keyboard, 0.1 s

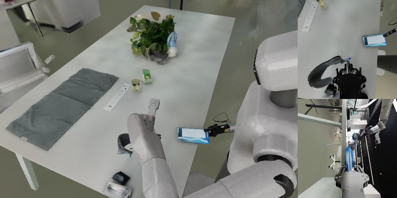R 324 910 714, -98 1 -21, -1 -100 0, 25. L 12 788 586, 10 88 47, 98 0 -19, 16. Camera 926, 0 68 74, 100 0 0

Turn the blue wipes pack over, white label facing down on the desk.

R> r18 x25 L> x16
